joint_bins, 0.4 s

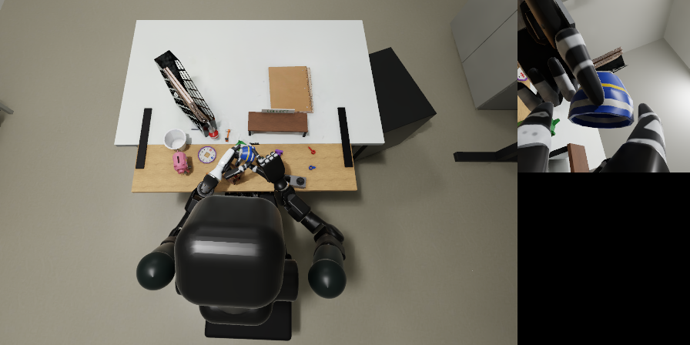R joints -24 -20 48 3 -52 8 -41, 429 2 171, 64 76 9, 21 -29 94, 76, tips 13 15 207, 18 108 203, -3 55 138, -25 64 135, -47 75 136. L joints -17 8 -18 -8 1 12 -6, 432 5 163, 19 -91 38, 98 15 -14, 61, tips 5 34 182, 15 144 186, 25 88 133, 47 96 126, 69 107 120. Camera 31 -35 1120, 32 0 -95, 4 -100 1

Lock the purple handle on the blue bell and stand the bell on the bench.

139 112 130 86 121 142 150 221 128 128 128 128 128 128 128 128 128 128 128 128 128 128 128 128 128 128 127 129 129 128 40 128 128 128 128 128 128 128 128 128 128 128 128 128 128 128
